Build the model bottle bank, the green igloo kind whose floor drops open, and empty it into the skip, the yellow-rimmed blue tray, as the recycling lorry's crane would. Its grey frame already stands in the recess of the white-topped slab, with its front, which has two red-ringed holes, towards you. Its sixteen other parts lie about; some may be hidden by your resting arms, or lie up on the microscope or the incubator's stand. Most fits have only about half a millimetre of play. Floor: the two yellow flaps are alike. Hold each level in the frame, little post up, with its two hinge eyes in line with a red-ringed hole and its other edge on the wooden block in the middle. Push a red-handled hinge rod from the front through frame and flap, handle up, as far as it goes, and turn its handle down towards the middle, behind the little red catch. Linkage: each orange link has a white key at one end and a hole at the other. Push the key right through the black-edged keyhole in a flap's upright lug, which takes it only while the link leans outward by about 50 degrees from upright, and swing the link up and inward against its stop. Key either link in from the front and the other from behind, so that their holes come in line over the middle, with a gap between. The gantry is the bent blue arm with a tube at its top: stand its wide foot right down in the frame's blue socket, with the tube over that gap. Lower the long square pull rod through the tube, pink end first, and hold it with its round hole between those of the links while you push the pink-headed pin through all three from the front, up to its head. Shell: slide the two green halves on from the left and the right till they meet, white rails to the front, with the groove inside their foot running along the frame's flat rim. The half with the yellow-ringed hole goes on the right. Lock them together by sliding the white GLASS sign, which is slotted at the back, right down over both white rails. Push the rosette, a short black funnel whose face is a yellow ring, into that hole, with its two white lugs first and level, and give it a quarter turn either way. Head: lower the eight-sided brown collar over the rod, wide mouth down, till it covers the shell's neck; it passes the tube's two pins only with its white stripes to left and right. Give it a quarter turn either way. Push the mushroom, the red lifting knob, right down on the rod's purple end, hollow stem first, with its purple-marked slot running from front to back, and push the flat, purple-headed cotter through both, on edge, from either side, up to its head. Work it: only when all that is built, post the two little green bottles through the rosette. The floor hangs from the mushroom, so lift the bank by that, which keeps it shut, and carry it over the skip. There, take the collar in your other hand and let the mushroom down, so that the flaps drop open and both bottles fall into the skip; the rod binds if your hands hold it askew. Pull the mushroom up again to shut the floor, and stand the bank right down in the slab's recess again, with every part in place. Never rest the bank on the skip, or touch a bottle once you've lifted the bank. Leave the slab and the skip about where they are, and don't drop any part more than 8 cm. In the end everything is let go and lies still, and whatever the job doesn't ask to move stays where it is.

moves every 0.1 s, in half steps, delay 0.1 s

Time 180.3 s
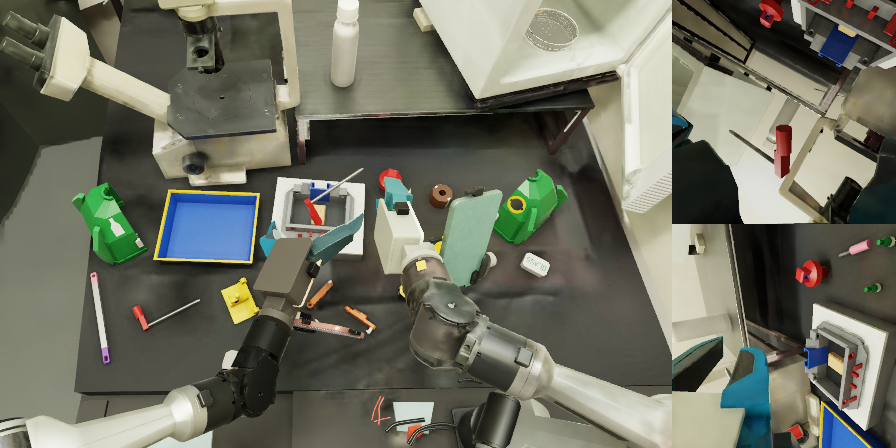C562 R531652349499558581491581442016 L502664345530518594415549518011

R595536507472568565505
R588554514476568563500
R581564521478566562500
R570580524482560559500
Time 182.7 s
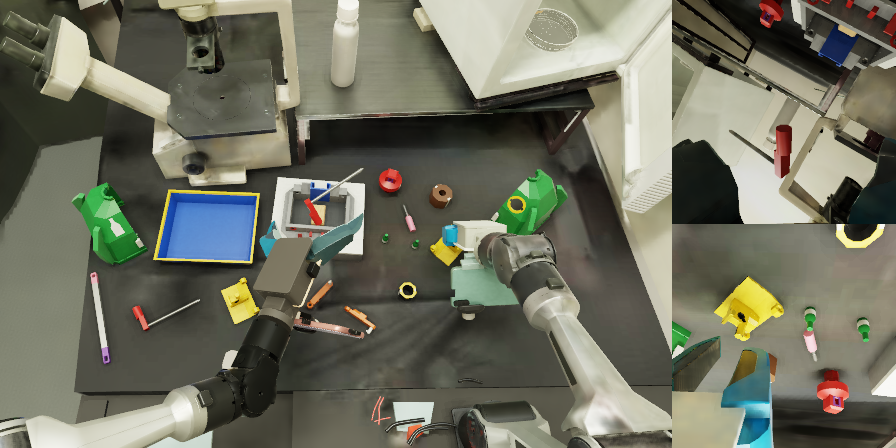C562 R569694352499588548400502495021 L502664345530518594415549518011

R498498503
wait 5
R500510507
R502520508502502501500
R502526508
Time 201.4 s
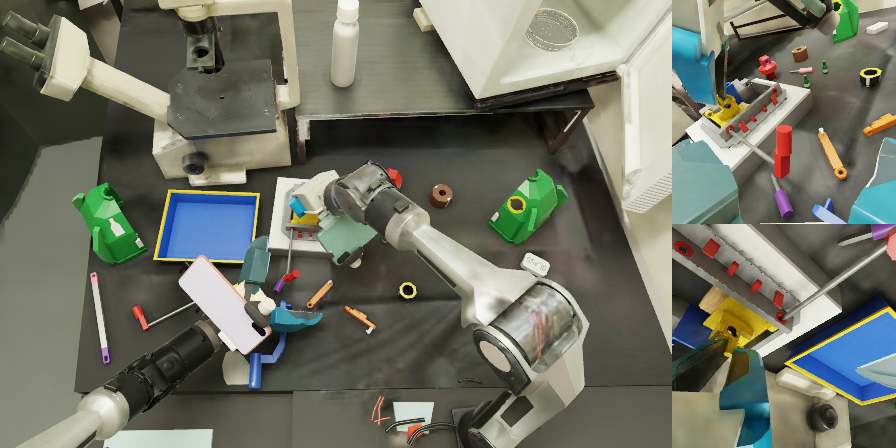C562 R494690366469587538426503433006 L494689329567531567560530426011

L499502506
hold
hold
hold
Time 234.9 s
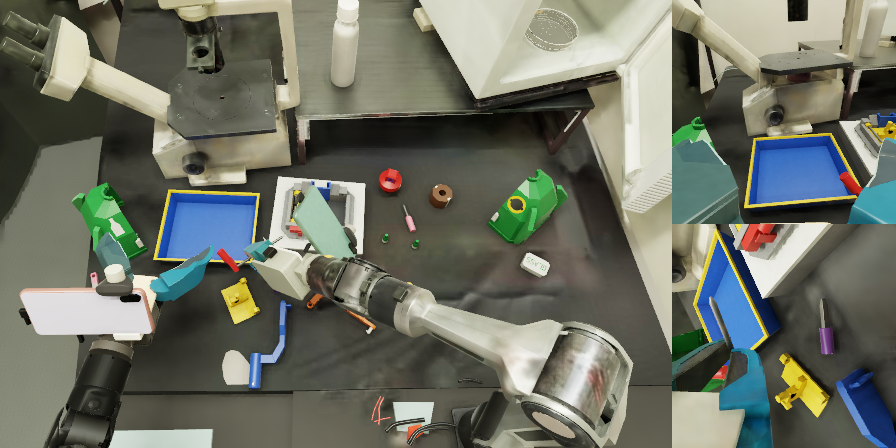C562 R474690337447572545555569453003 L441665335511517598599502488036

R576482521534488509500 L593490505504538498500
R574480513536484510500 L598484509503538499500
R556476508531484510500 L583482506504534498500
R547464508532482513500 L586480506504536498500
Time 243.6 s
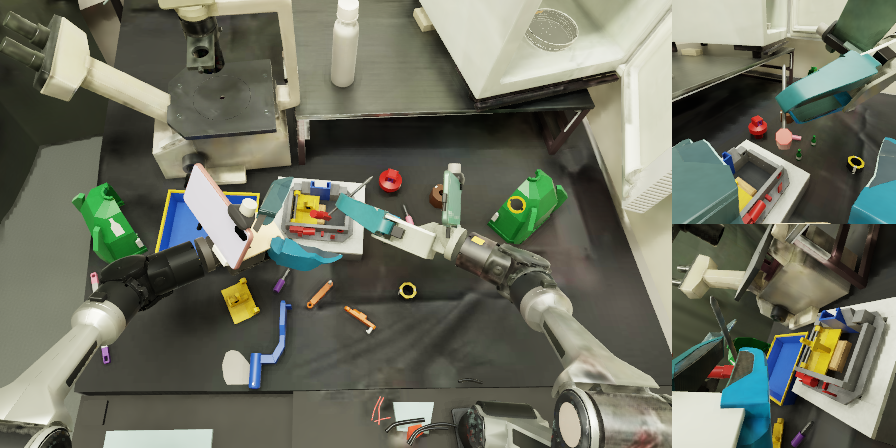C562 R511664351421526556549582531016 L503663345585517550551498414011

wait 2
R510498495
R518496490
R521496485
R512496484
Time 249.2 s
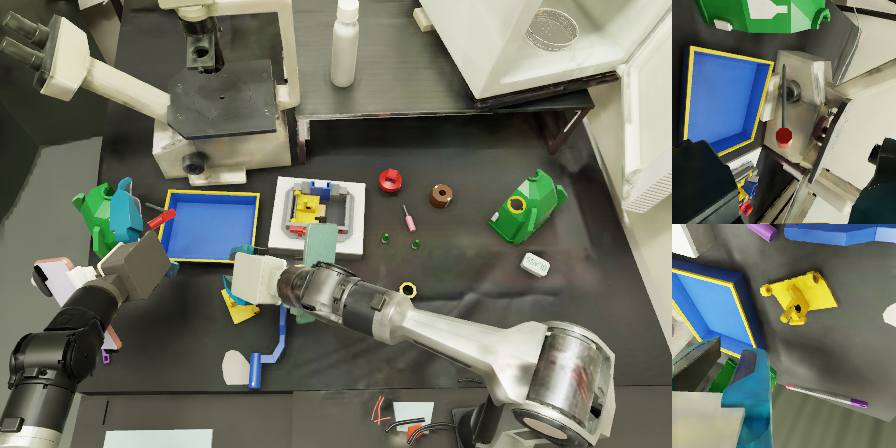C562 R465687327450580532491532406021 L435669342501555583470421553011

R499534467449534504500 L492498490498494496490
R499522478460526504500 L491496495
R497512489478514501500 L492492498
R498506496490506501500 L494492499
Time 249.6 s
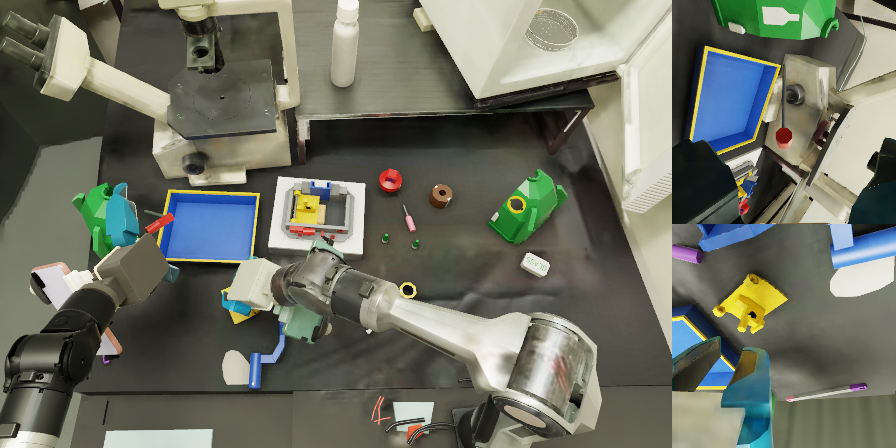C562 R465693321453586518472505404021 L434670340501557582466423554011

R496504500 L494492499
R496502500 L495494497
R496502500 L493494496
R497502501 L493494496
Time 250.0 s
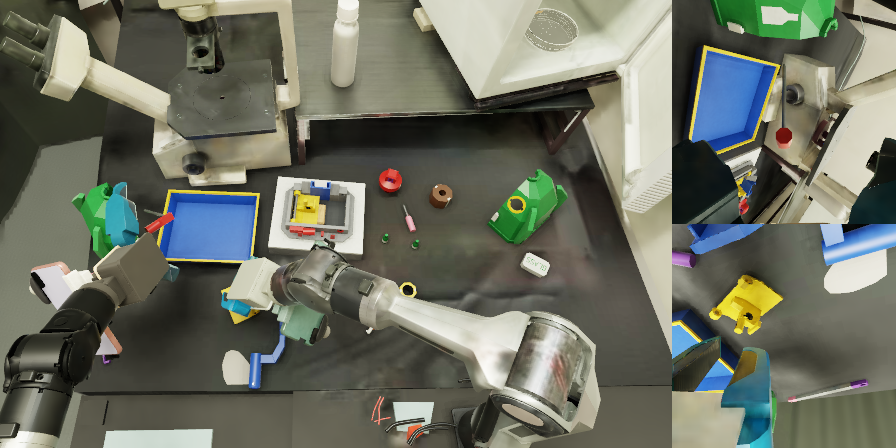C562 R465693320453586517470502405021 L434669340501557582466423554011

R497502501 L493494496
R497502501 L495494497
R497502501 L495494497
R497502501 L495496497
R497502501 L494496499
L494496499
L497496498
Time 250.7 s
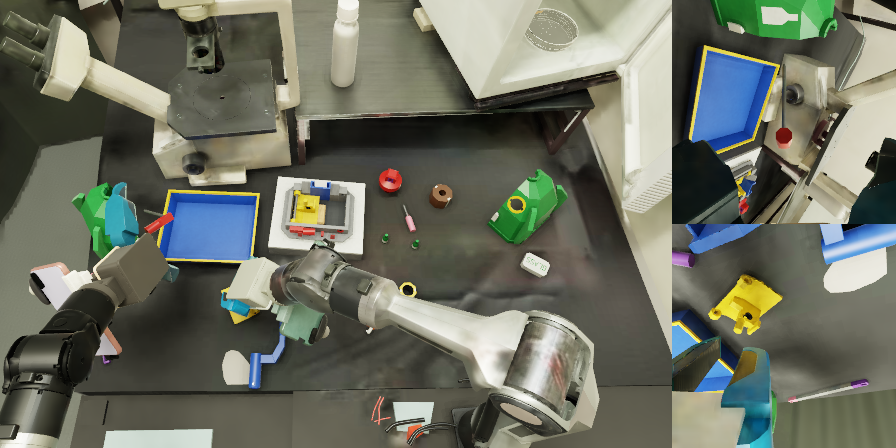C562 R465693321453587517469501405021 L434669340501557582466423554011

L497496498
L497496498
L494496499
L494496499
L496496500
L497496498
R494512501 L497496498
R493522503 L497496498
R492526502501498498500 L494496499
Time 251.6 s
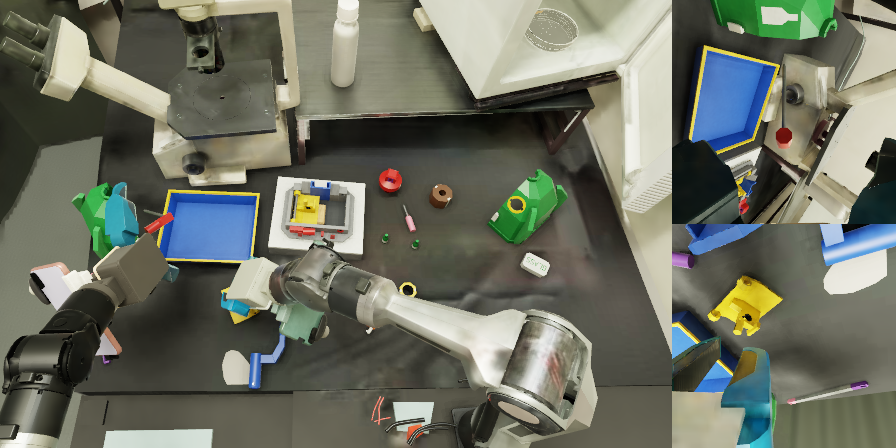C562 R465694321453587516470501405021 L434669340501557582466423554011

R491524504 L494496499
R492518502 L496496500
R493516500 L497496498
R494518501 L497496498
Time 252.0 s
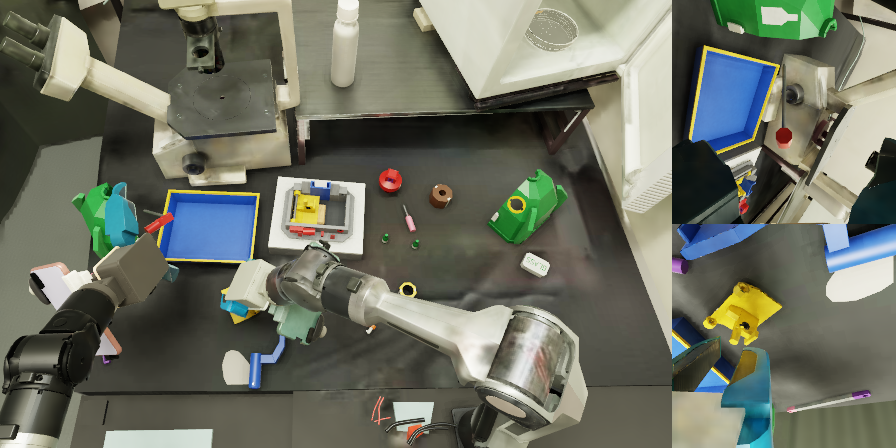C562 R464698321454587516470502405021 L434669340500557582466423554011

R494520499 L496496500
R497516498 L494496499
R497512498 L494496499
R495510497 L497496498
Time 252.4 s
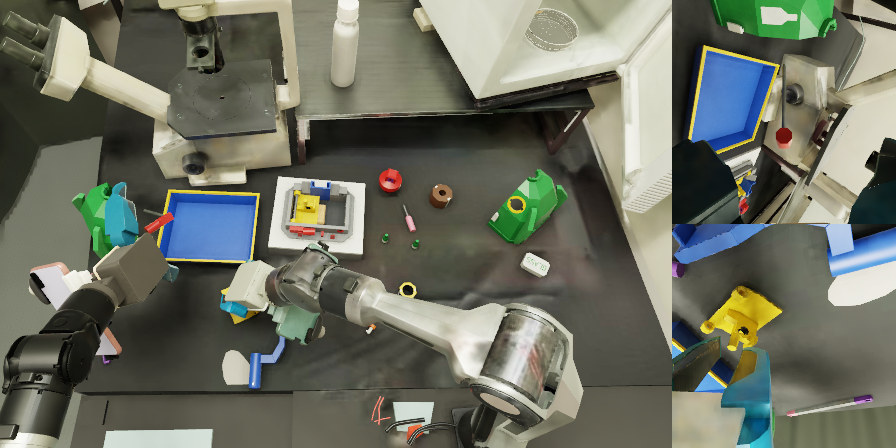C562 R463700322454587516470502405021 L434669340500557582466423554011

R497508498 L497496498
R498508496 L497496498
R498506496 L494496499
R498504496 L494496499
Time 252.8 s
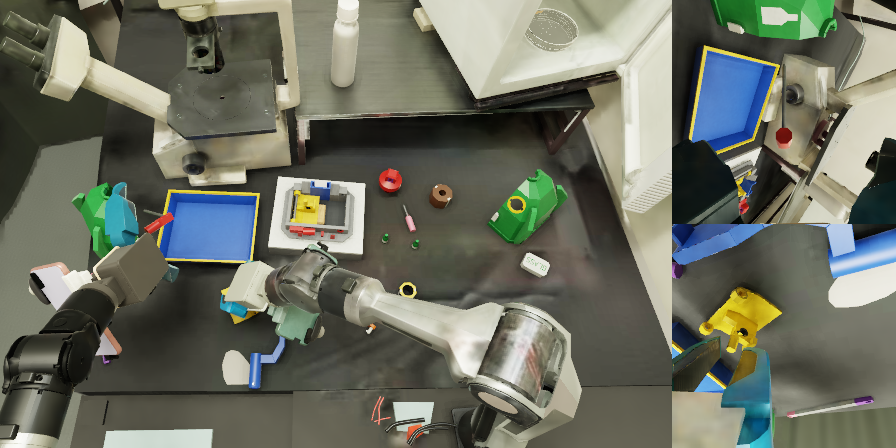C562 R463701322454587516470502405021 L434669340500557582466423554011

R498504496 L496496500
R498504496 L497496498
R498504496 L497496498
R498504496 L496496500
R498504496 L496496500
R498504496 L496496500
R499502497 L497496498
L494496499
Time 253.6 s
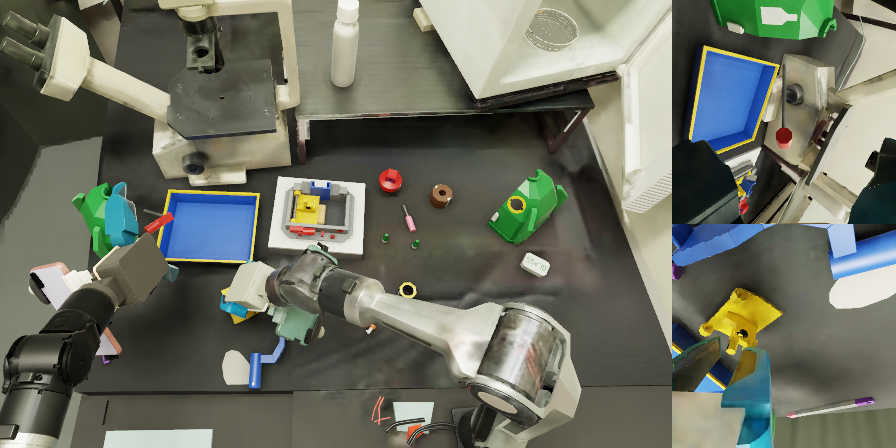C562 R463701322454587516470502405021 L434669340500557582466423554011

L494496499
L496496500
R499500497500500500494 L497496498
R499500497500500500494 L497496498
R499500497500500500489 L496496500
R498498499500500500491 L494496499
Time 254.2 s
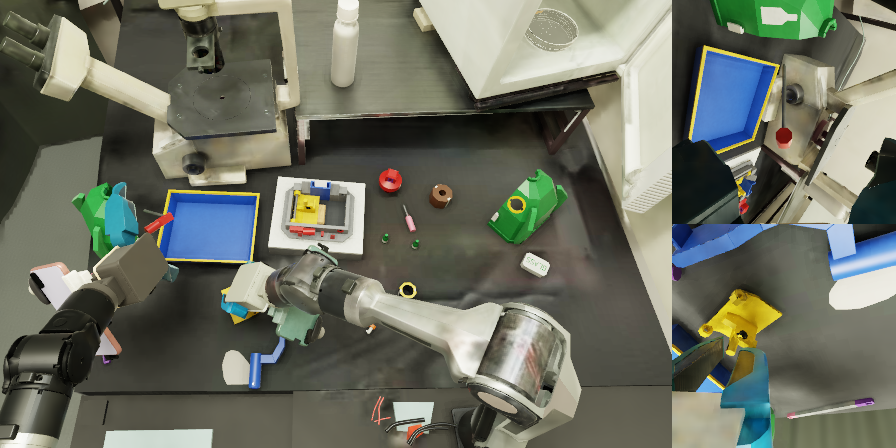C562 R463701322454587516470502405013 L434669340500557582466423554011

R500498500500500500493 L494496499
R500498500500500500495 L497496498
R500498500500500500495 L497496498
R500498500500500500495 L497498498
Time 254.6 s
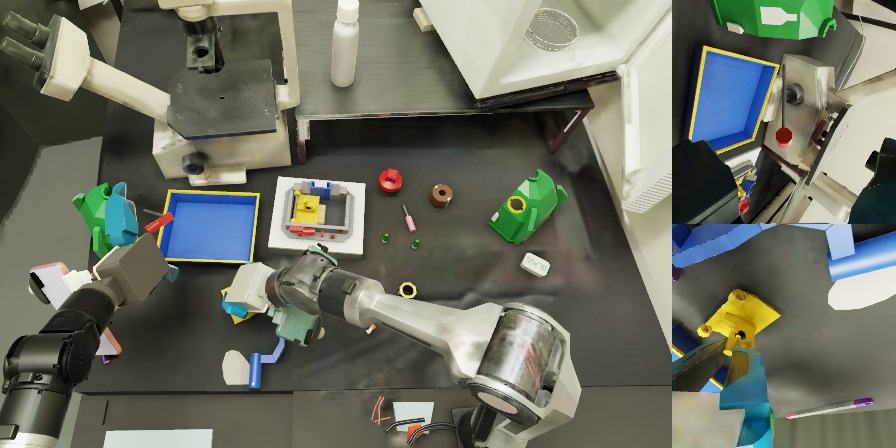C562 R463701322454587516470502405006 L434669340500557582466423554011

R500498500500500500495 L496498500
R500498500500500500504 L494498499
L494496499
L497496498
L497496498
L497498498
L494498499
L494496499
L496496500
L497496498
L497498498
L496496500
L494496499
L494498499
R500496500 L496498500
R500494500 L497496498
R500484500 L519486484496510510490
R499476502 L545476469491520515490
R499474502 L547474466490520517490
R514452499497512505500 L548478457490520517490
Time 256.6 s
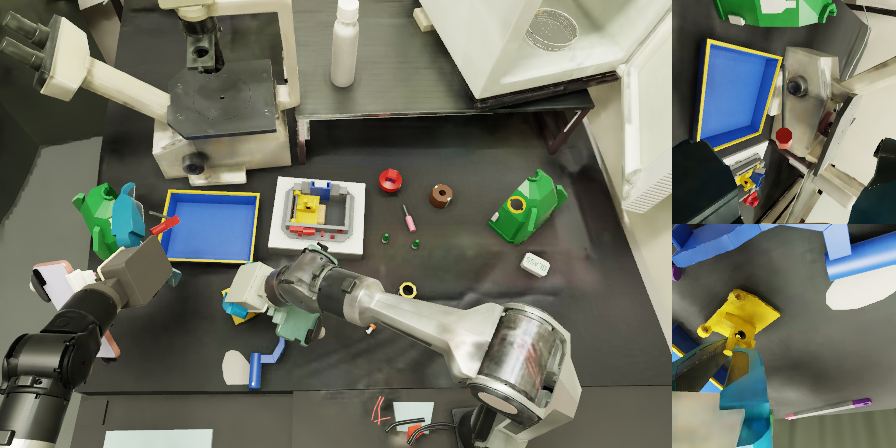C562 R463700321455588515471502404006 L439667338503559580473423558011

R530434497493522507500 L549482450490520517490
R539426498490526508500 L549484448490520517490
R546426505491528506500 L548488445491520518490
R550428514492528505500 L546492444494522517490
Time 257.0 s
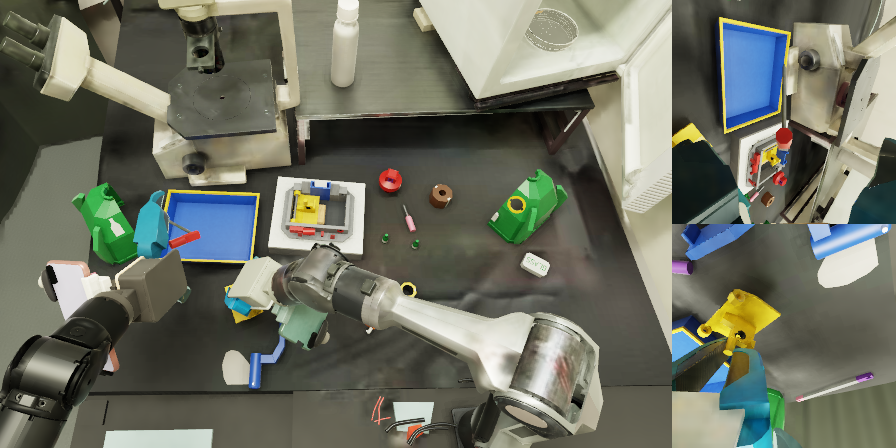C562 R467691320453587516462497408006 L448663330508564576490425565011

R555424525492528505500 L546492444494522517490
R540444522495520504500 L527494460495514511490
R541450532498518503500 L525496466497514512490
R546450540501518503500 L533500466499516513490
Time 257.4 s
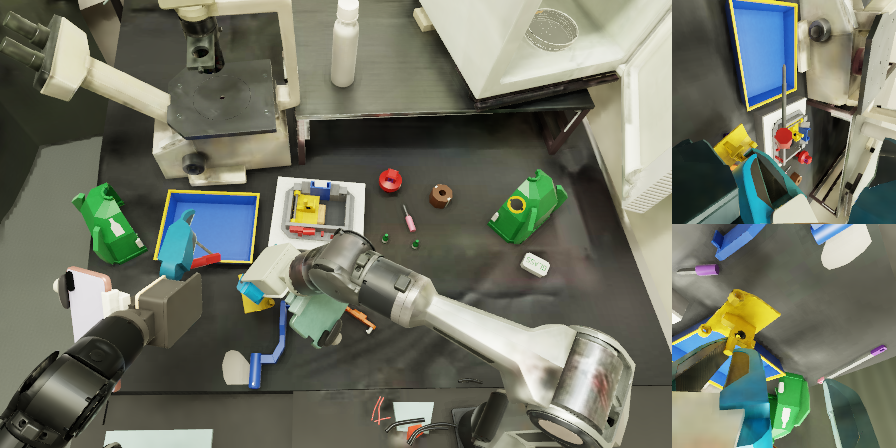C562 R474680322454587519450492414006 L457662322513568573505427568011

R552442549501520503500 L541500460499522516490
R538454537502516504500 L524498472500514512490
R539460547503512502500 L524500480503514511490
R542466558506512499500 L530502481503516514490
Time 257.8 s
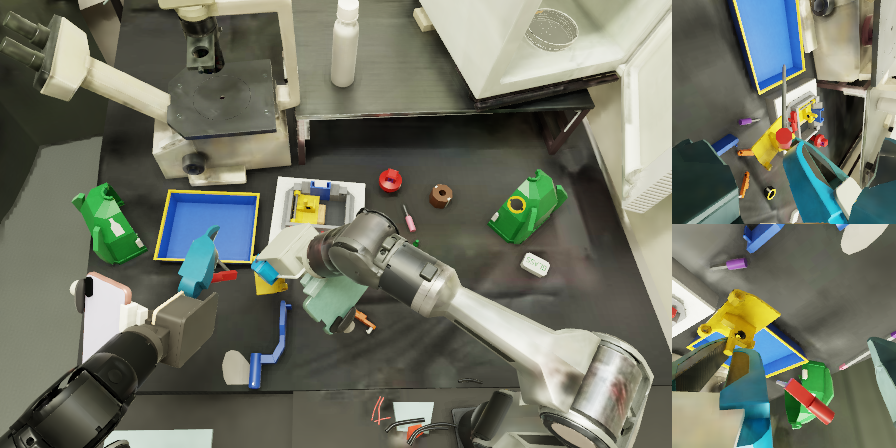C562 R480673328455586522443491418006 L464663316517569570518428567011

R550462571507512500500 L540506477505520515490
R536472553507508500500 L524506484504512512490
R536482555507506497500 L524508491506514513490
R539488562507506497500 L529516494506516518490
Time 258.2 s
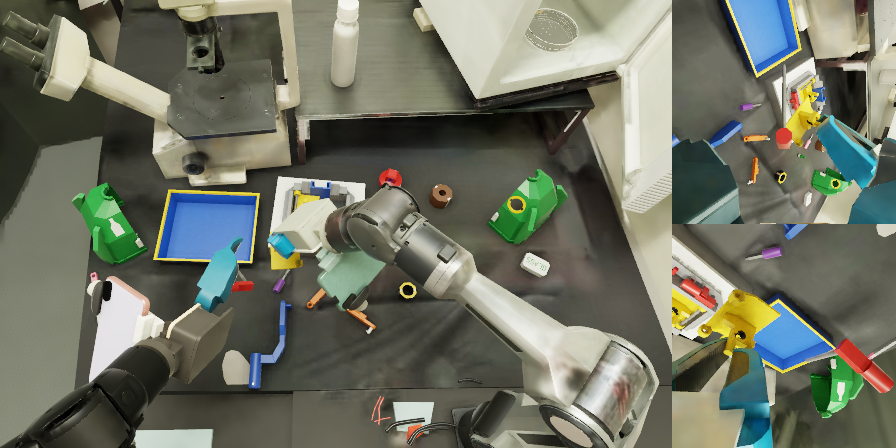C562 R487669337457586527438493422006 L470661312522568570529427562011

R547492576508508495500 L539520494508520521490
R534500559505506496500 L526520495506514518490
R534514556502506497500 L526522500506514518490
R538522561502506497500 L529522502507516519490
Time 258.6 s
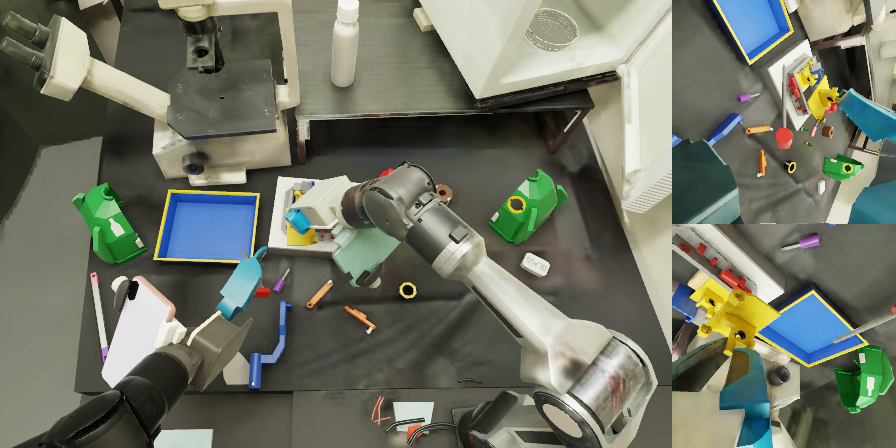C562 R493667347459586532435497424006 L477662311525567570540427555011

R545526572505508496500 L541524502511520521490
R531518557504506498500 L534518502511516516490
R530526554503510499500 L535518505511518516490
R536538553502512501500 L537520509513518517490
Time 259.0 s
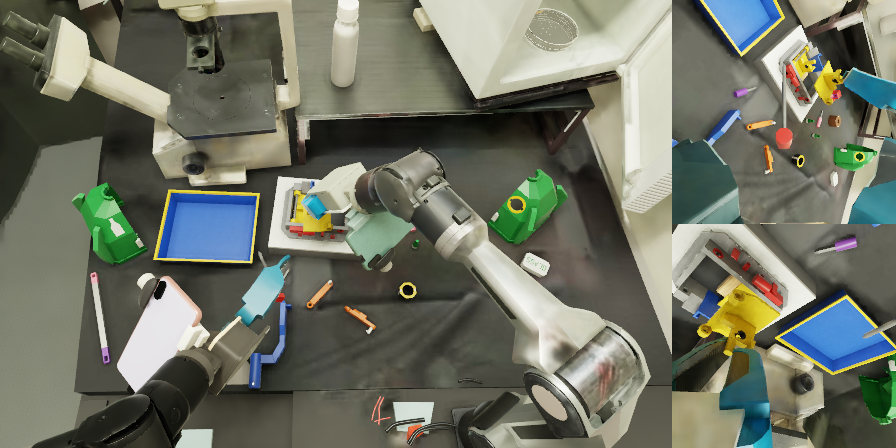C562 R500670355463587534432499427006 L483664310527566570551428548011

R545548561502516501500 L545524511514522520490
R533542546501512498500 L532520508511518516490
R518532528501506498500 L542526512514522520490
R505524515 L553536516517528527490
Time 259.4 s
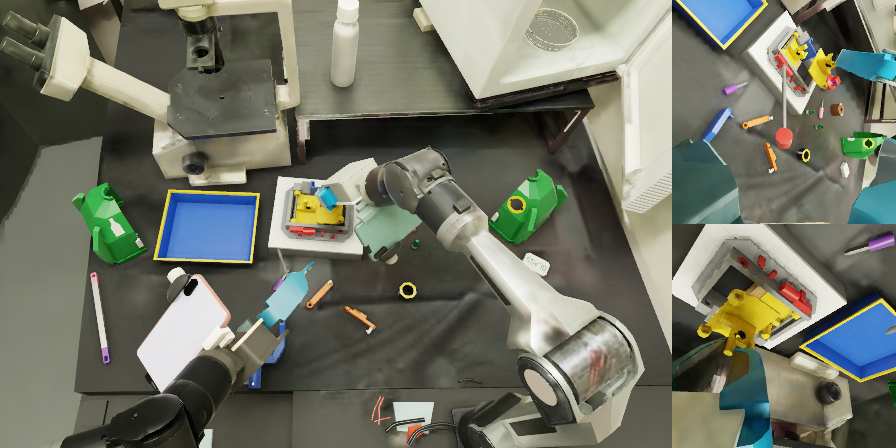C562 R505676362466587536427499432006 L489667311529564571561431539011

R503526511 L563544524521534531490
R505528510 L567550529520538533490
R504522509 L561560535518538535490
R504514509 L549558539517534534490
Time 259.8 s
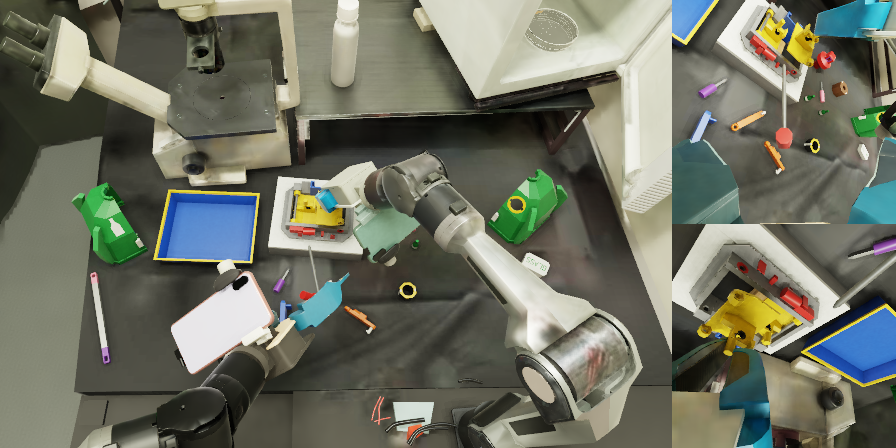C562 R506679362466587536427499432006 L500674314533563571576438520011

R504508509 L529546529512524526490
R504508509 L519544526510520522490
R504508509 L510542525507518519490
R504508509 L508544526507516519490
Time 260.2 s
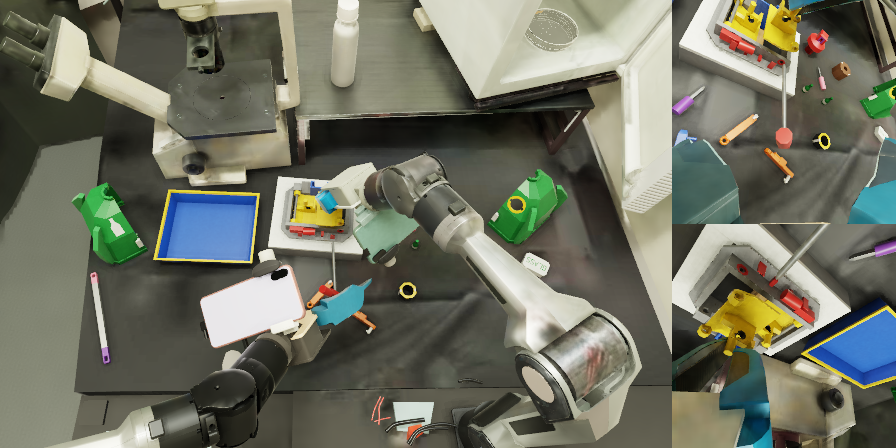C562 R506680362466587536427500432006 L507680319536563569585447504011

R505508508 L506542520506514518490
R505508508 L504536517504512517490
R504508509 L499528513503508514490
R504506509 L495526509504506509490
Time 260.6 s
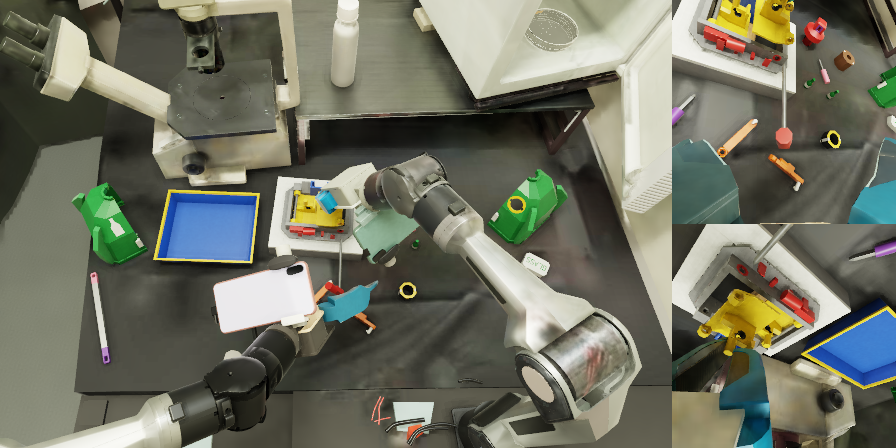C562 R506680362466587536427500432006 L509685321537564568588453497011

R504506509 L493526507503502507490
R504506509 L492526505
R504506509 L491528504
R504506509 L489528503
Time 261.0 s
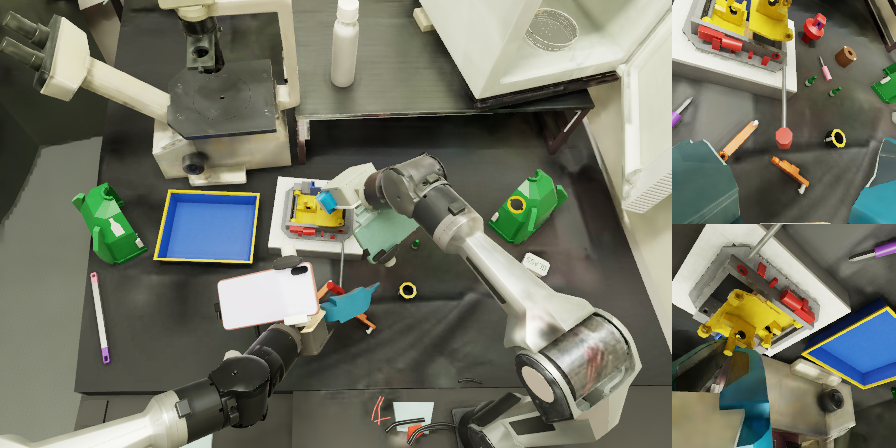C562 R506680363466587536427500432006 L510687322537563568589454494011

R503506507 L489528503
R501504503 L489522503
L489518503
L489514503
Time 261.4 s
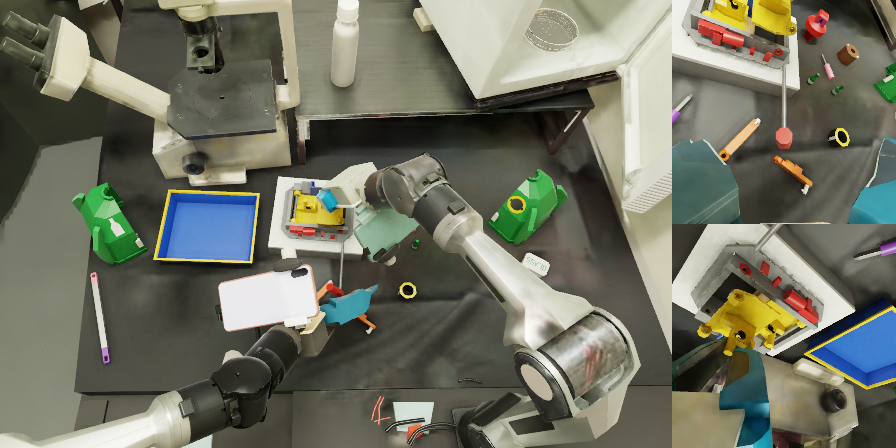C562 R506680363466586537426500432006 L510689322537563568589454494011

L489514503
L489514503
L489514503
L489514503
L489514503
L489516503
L489516503
L489512503
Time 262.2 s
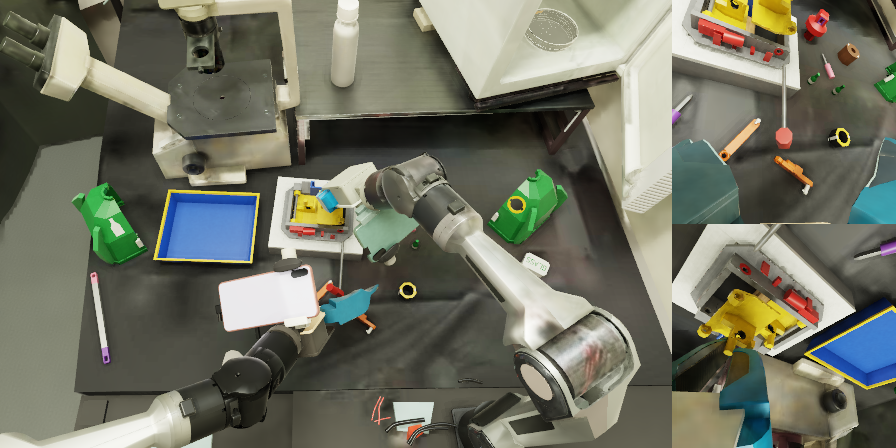C562 R506681364466586537426500432006 L509689322537563568589455494011

L492510502
L492510502
L492510502
L492510502
L492508502
L492510502
L494508501
L494506501
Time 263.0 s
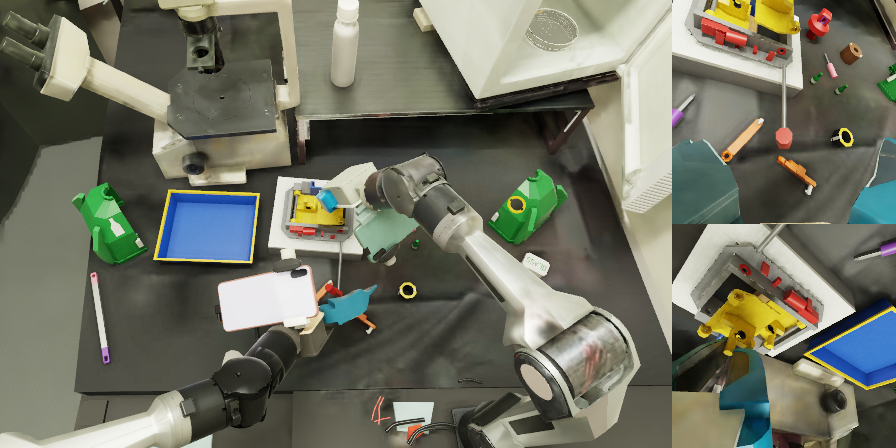C562 R506681363466586537426500432006 L509690322536564568589455494011

L494506501
L494506501
L494506501
L494506501
L494506501
L497504501
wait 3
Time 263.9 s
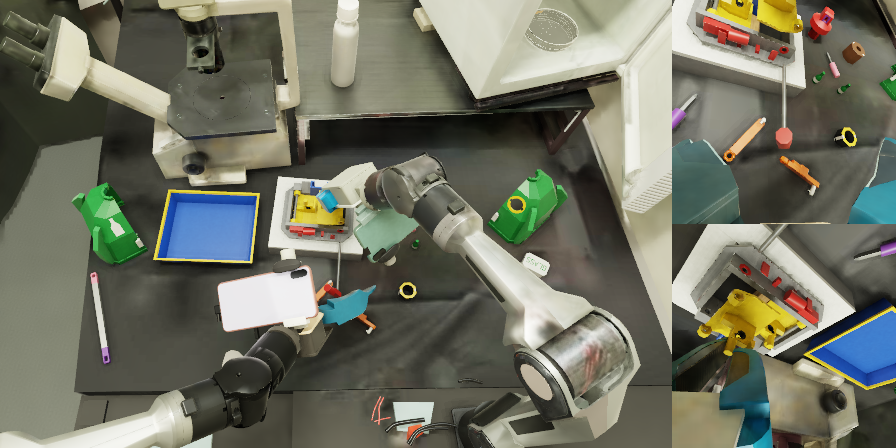C562 R506681363466586537426500432006 L509690322536564568590456494011

hold
R501508503 L498500503
R501514506498502499500 L498498508
R503518507 L498496511
R505518508498504499500 L503496511
R503510507 L505494510
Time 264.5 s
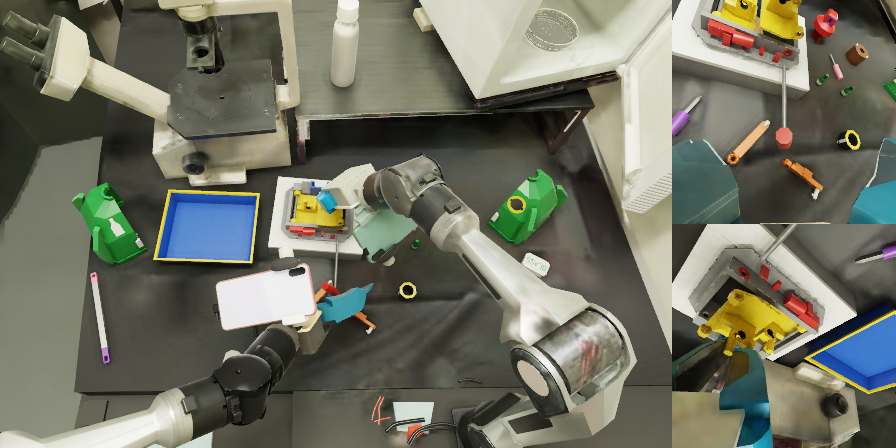C562 R506683364466587536426500432006 L507691323535564568590456495011

R503504507 L508490510
R503502507 L509488508
R504500509 L511488505
R503500511 L511488502
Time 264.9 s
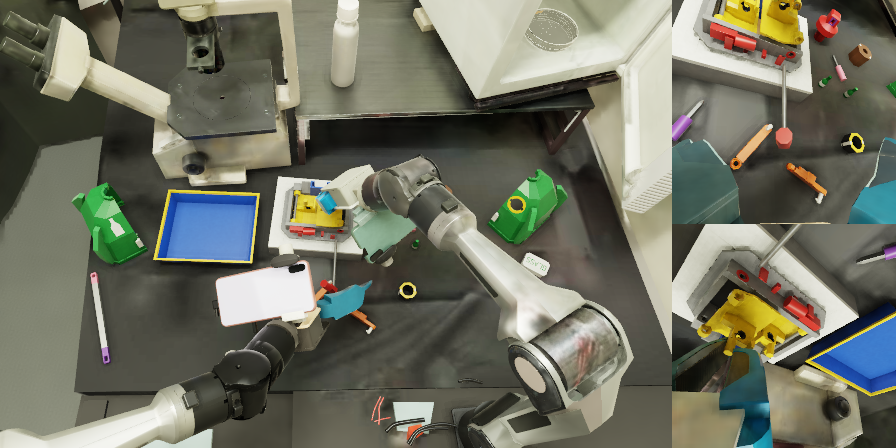C562 R506684364467587536426499433006 L507691325534564568590457495011

R503498514 L511488502
R503494514 L511488502
R502490513 L511488502
R501492510 L511490502
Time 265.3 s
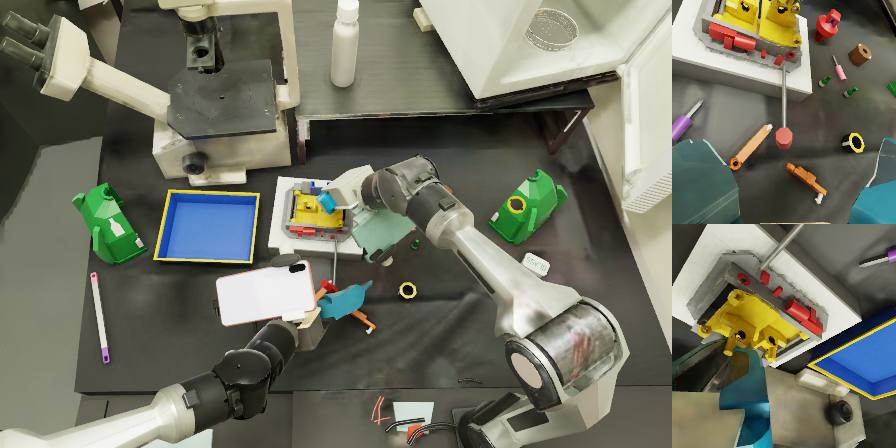C562 R506686365467588535425499434006 L507691325534565568590457495011

R502496508 L511490502
R502500508 L509492501
R503504507 L507492500
R505508503 L506492501
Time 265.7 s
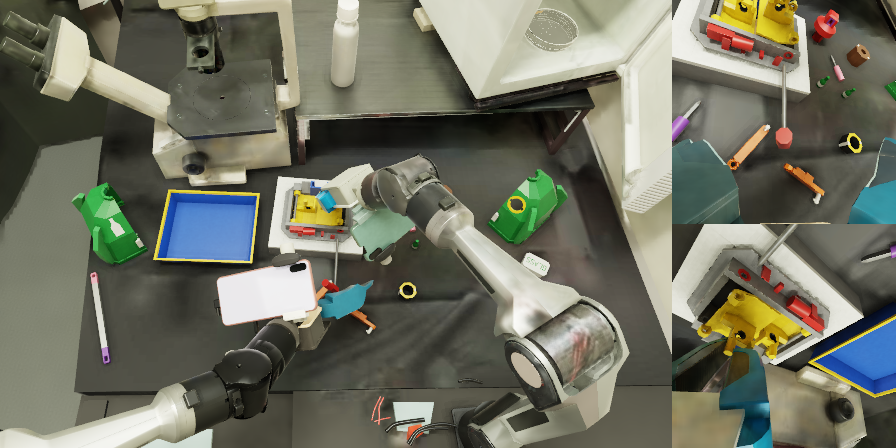C562 R506685366467587536425499434006 L508691325535564568590457495011

R503510502 L504494500
R504512500 L504496500
R504514500 L503496499
R504510500 L503496499
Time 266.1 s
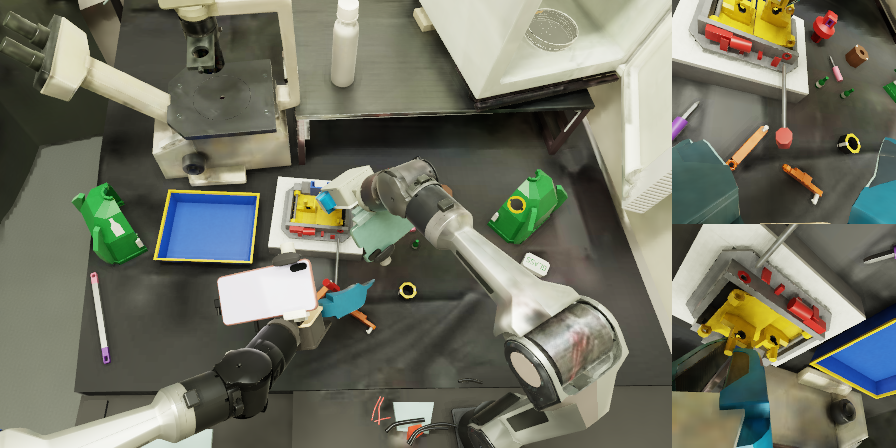C562 R506687366467587537425500434006 L508691325535564568590457495011

R503506499 L503496499
L503496499
L503496499
L503496499
L503496499
L503496499
L502496501
